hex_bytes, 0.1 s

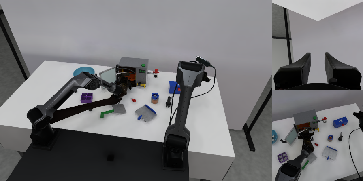R 395 692 961, 60 45 66, -68 -14 72, 24. L -60 850 1095, 16 34 93, -99 1 17, 10. Camera 888, 0 65 76, 100 0 0

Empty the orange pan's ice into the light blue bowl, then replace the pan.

800800800800800800C188028017FA800800800FFF
